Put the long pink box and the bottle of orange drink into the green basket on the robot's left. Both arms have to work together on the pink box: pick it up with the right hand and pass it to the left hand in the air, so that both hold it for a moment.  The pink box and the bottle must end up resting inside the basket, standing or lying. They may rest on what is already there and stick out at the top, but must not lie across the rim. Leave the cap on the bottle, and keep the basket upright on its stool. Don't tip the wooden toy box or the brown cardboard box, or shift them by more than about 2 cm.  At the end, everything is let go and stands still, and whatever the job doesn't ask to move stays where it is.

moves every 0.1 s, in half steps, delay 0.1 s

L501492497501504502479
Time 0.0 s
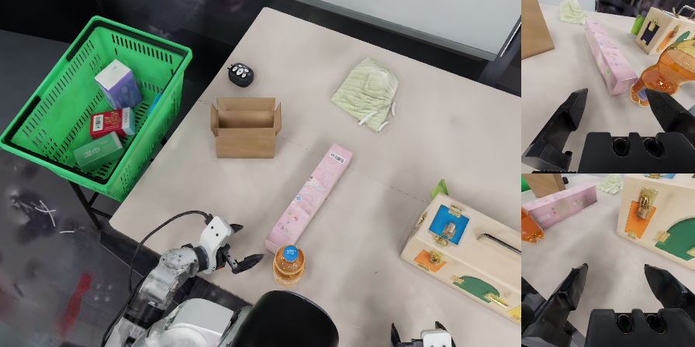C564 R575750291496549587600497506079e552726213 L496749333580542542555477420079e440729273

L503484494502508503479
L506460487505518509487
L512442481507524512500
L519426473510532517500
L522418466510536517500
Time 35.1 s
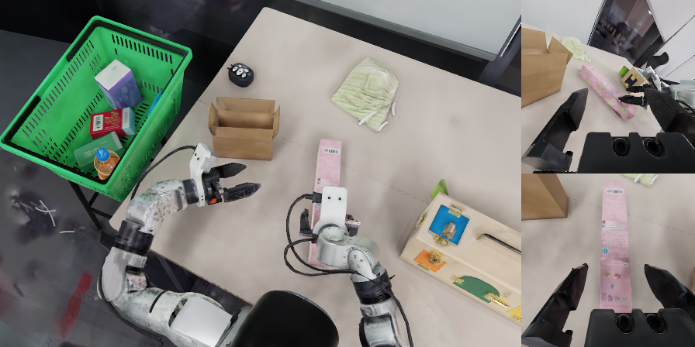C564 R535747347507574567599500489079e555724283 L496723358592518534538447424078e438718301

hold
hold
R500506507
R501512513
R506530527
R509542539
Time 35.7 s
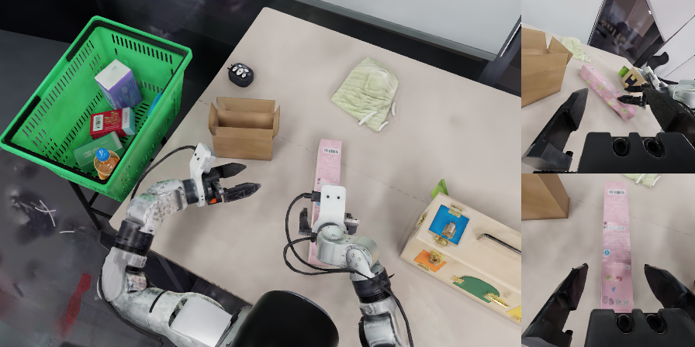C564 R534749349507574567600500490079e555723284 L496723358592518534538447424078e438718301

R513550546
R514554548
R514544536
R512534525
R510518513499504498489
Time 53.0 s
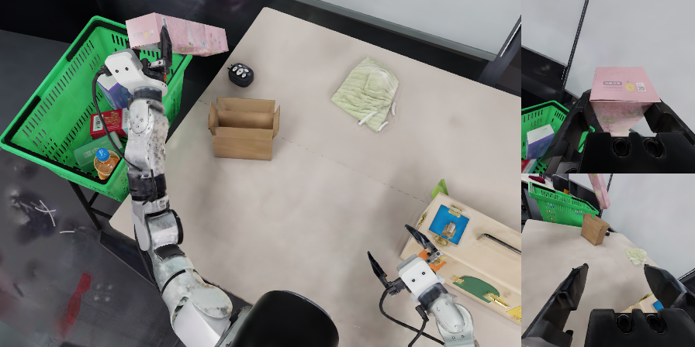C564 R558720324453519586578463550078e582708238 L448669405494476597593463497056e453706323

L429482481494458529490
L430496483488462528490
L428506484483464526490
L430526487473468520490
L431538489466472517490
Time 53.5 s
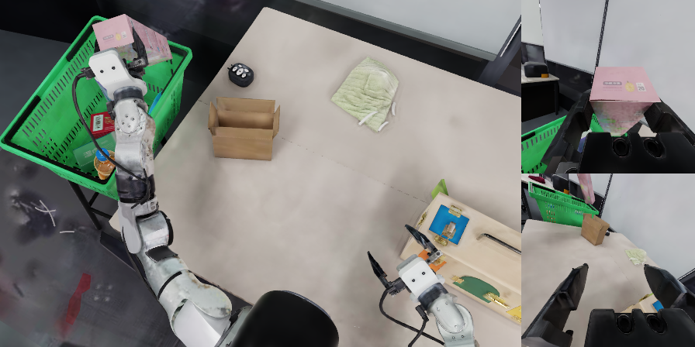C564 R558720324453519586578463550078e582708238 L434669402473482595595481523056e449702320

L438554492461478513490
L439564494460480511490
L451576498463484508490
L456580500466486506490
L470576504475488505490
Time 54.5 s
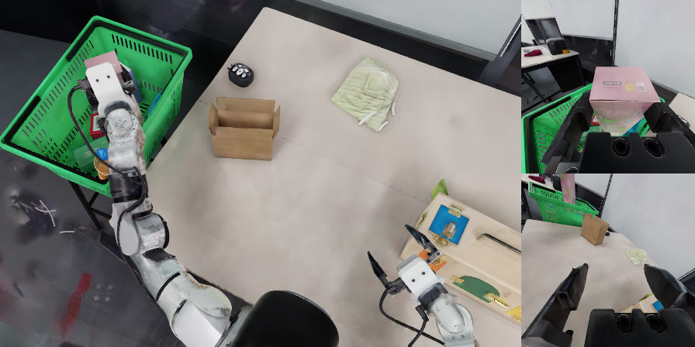C564 R558720324453519586578463550078e582708238 L423696403461518590591498540056e448702319

L486520499498494504490
L485512497499494505490
L485508497499494505490
L485506497499494505490
L485508497499494505490
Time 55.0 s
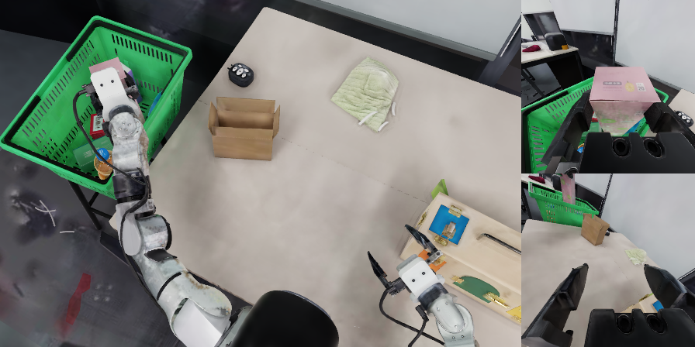C564 R558720324453519586578463550078e582708238 L422702404460521589591498541056e449704320

L487508498499494505490
L487502498501494506490
L487500498500496504490
L489496497501496506490
L488494495500496507490
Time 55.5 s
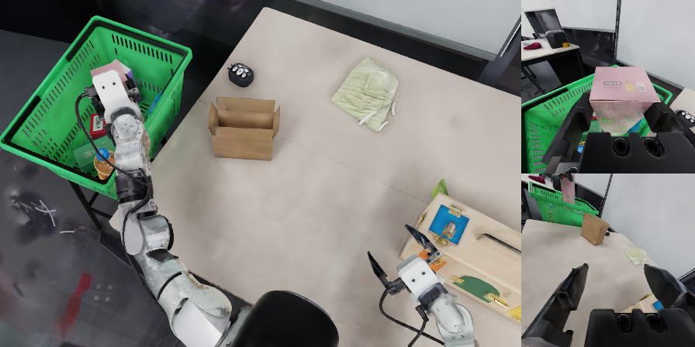C564 R558720325453519587578463550078e582708238 L422705404459522588590498543056e449705320

L489490497501496506490
L488490495501496506490
L488490495501496506490
L488490495501496506490
L488488495501496506490
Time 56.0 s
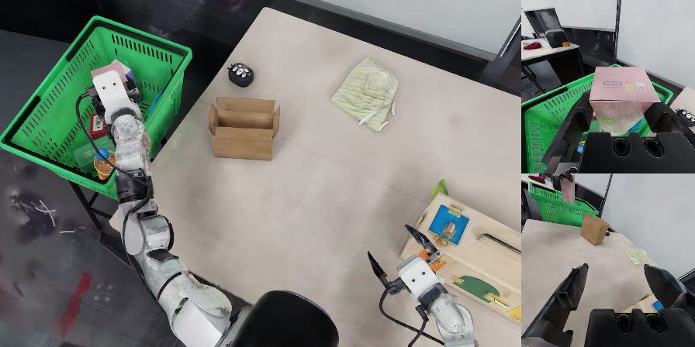C564 R558720325453519587578463550078e582708238 L422705404459523588590499543056e449705320

L488488495501496506490
L488490495501498506490
L488490495501498506490
L488488495501496506490
L488486495503496505490
L488486495503496505490
L488486495503496505490
L488488495501496506490
L488488495501496506490
L488488495501496506490
L488488495501496506490
L488488495501496506490
L491490496
L495492499
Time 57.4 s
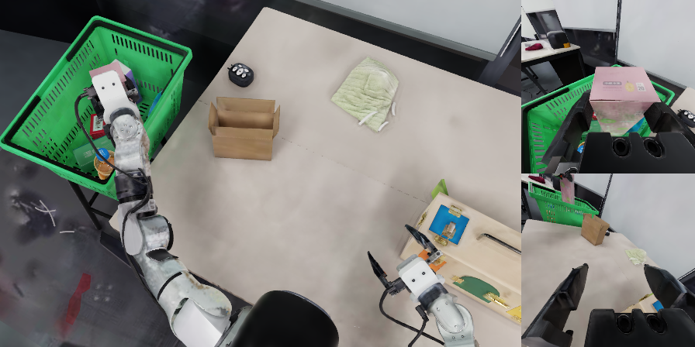C564 R558720324453519587578463550078e582708238 L421705404458522588590500543056e449705320

L497494499
L497496499
L495498499
L495498499
L495496499
L496498498
L496498498
L497496499
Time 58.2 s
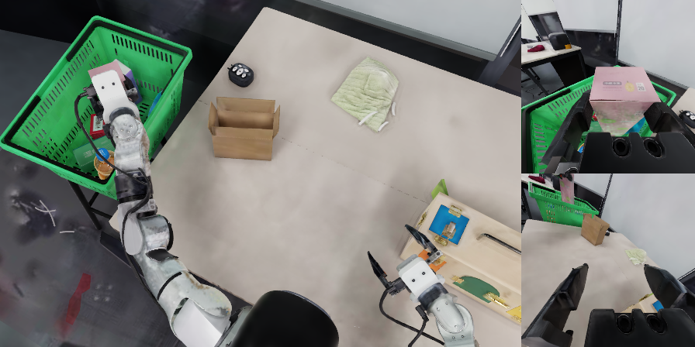C564 R558720325453519587578463550078e582708238 L421705404457521588590501544056e449705320

L497498499
L497498499
L497502495
L499508491503500501490
L500506493
L506502494
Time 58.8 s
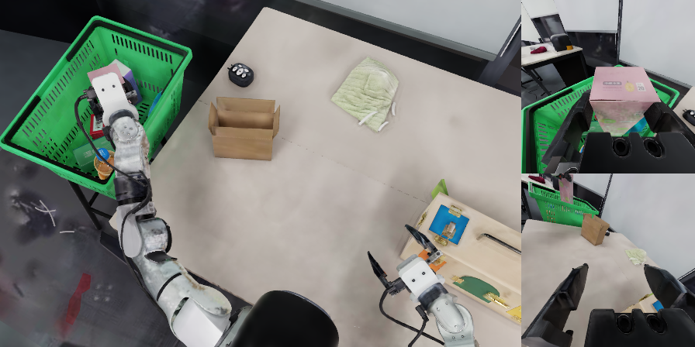C564 R558720325453519587578463550078e582708238 L421706403456521588590503544056e448706319

L505502493
L503508489504500500490
L506510490
L504508491506500499490
L504504491506500499490
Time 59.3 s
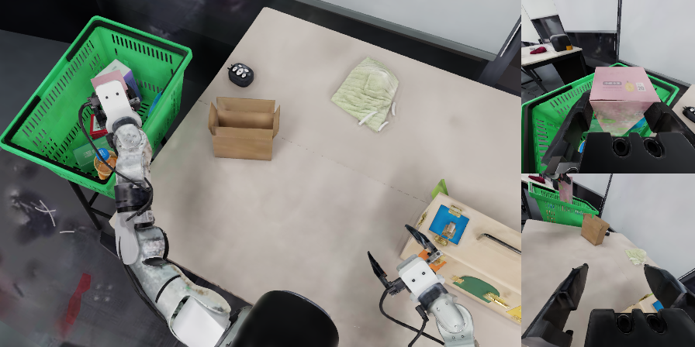C564 R558720325453519587578463550078e582708238 L422708401457520588590503544056e447710317

L502506492
L500504493
L500508496
L498510497
L496514498
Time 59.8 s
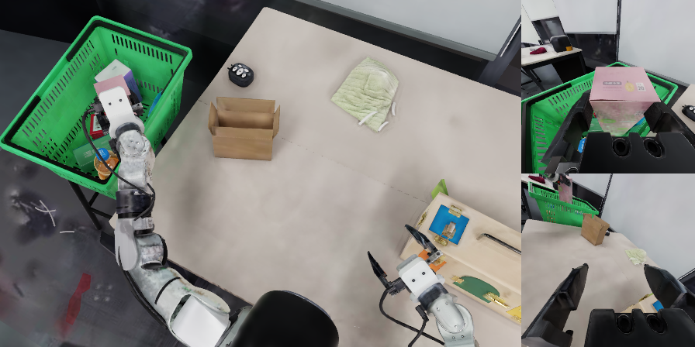C564 R558720325453519587578463550078e582708238 L423710400457518588590502543056e446712315

L495508499
L495508499
L495510499
L494516497
L494512497
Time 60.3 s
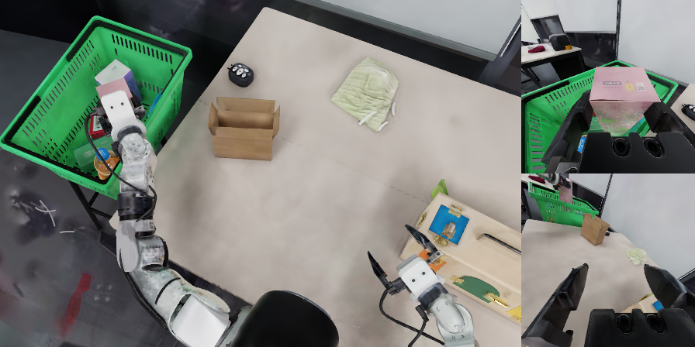C564 R558720325453519587578463550078e582708238 L423713400457518589590501543056e446714315

L494512497
L495512499
L495516499
L492510498
L492512498
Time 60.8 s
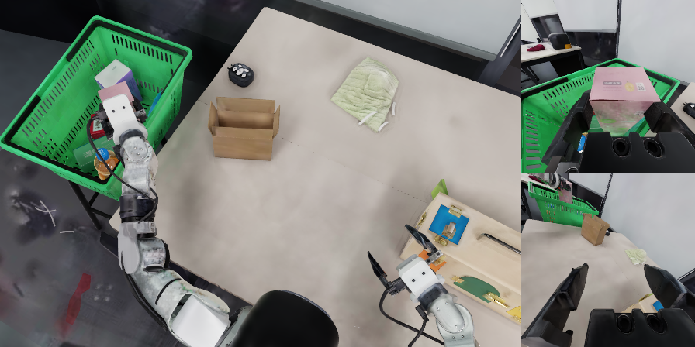C564 R558720325453519587578463550078e582708238 L423716400457518589590501543056e446716314

L494514497
L495518499
L495512499
L495512499
L496514498
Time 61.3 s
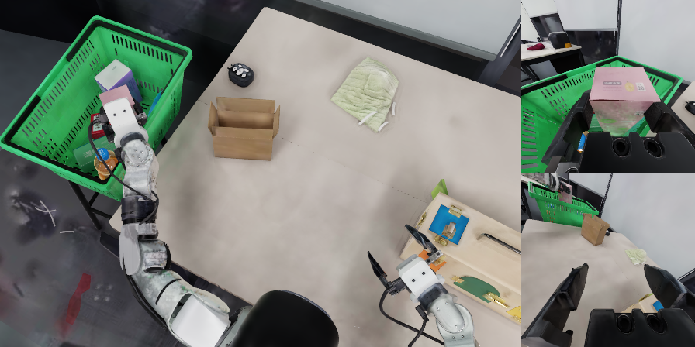C564 R558720325453519587578463550078e582708238 L423719400457518588590501544056e447717314

L495516496
L495516496
L496518498
L498518497
L497522495
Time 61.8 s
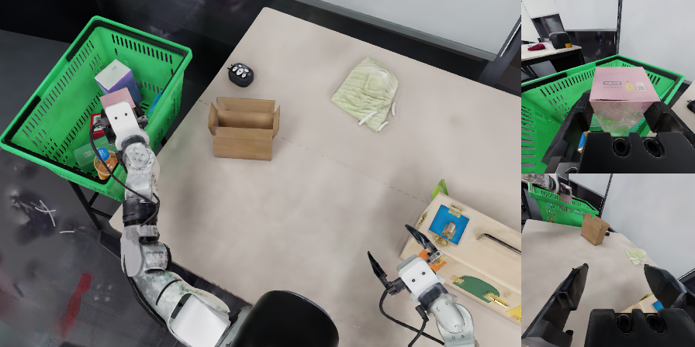C564 R558720325453519587578463550078e582708238 L423720400457517589590501544056e447718313

L500500500500500500490
hold
hold
L496504498
L496504498500500500524
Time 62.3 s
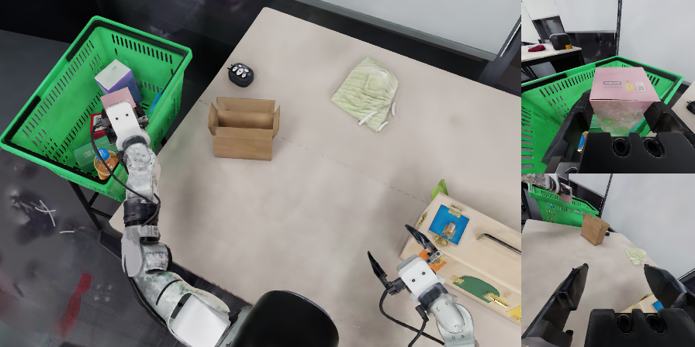C564 R558720325453519587578463550078e582708238 L423720400457516589590501544056e447718313

L496502498500500500524
L496502498500500500521
L496506498
L496506498
L496506498
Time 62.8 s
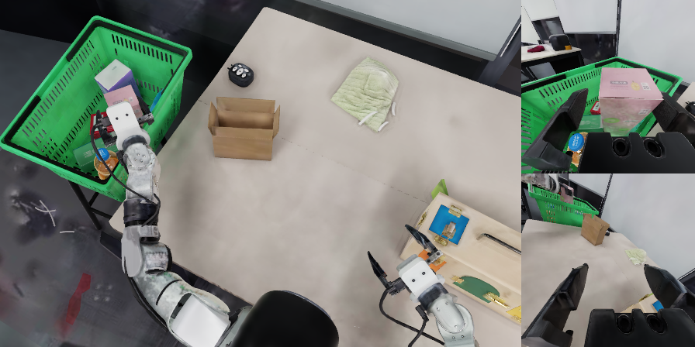C564 R558720325453519587578463550078e582708238 L423720400457515589590500543078e447718313

L496508498
L500500488
L504492479
L516472456
L526454441
L533440430
L535436429
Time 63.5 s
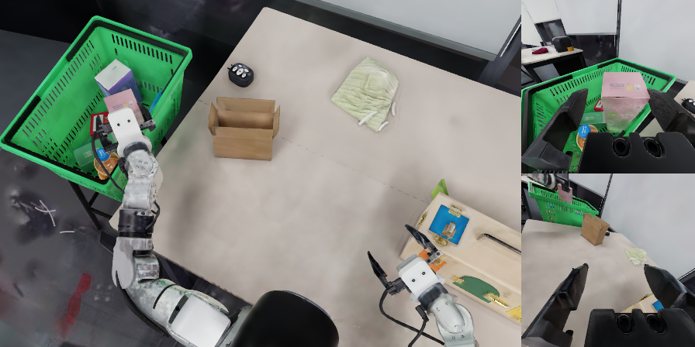C564 R558720325453519587578463550078e582708238 L426715392457515589590502544078e443719308

L525450444
L515464459
L502486476
L495500487
L493506495
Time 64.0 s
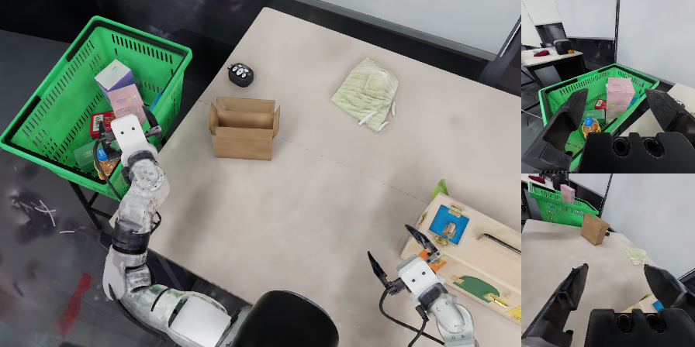C564 R558720325453519587578463550078e582708238 L432705383458513590590500543078e440719304

L491510496
L491510496
L491508496
L491508496
L491510496
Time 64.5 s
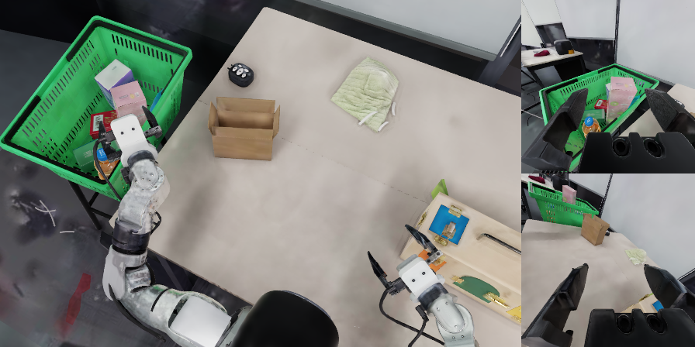C564 R558720325453519587578463550078e582708238 L432705383458513590590500543078e440719304

L491510496
L492510498
L492510498
L492510498
L492510498
L492510498
L492508498
L494506497
L496504498
hold
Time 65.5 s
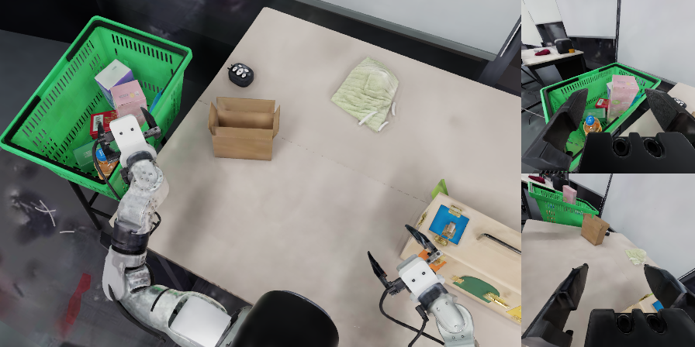C564 R558720325453519587578463550078e582708238 L431706383457515589590501543078e440719303

hold
hold
hold
hold
hold
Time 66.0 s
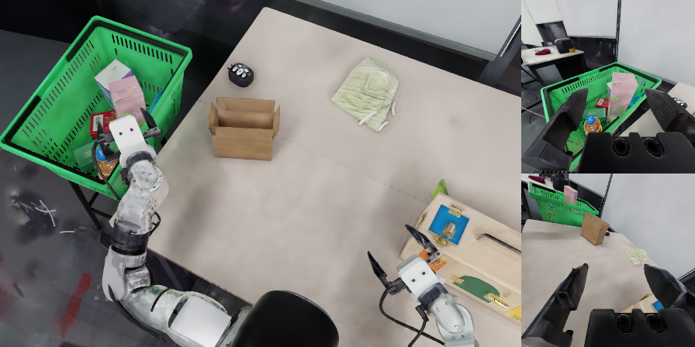C564 R558720325453519587578463550078e582708238 L431706383457515589590501544078e440719303

hold
hold
hold
hold
hold
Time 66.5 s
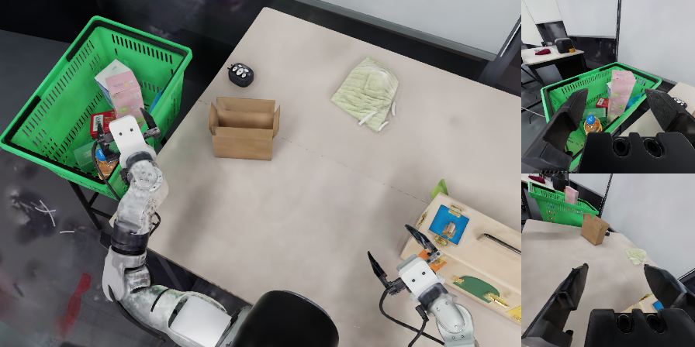C564 R558720325453519587578463550078e582708238 L431706383457515589590501544078e440719303

hold
hold
hold
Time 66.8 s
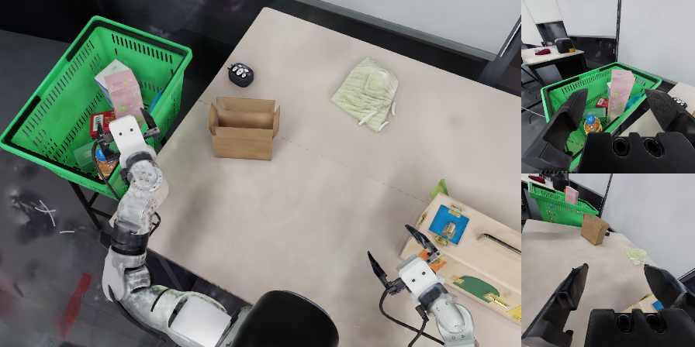C564 R558720325453519587578463550078e582708238 L431706383457515589590501544078e440719303

hold
hold
hold
hold
hold
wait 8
done
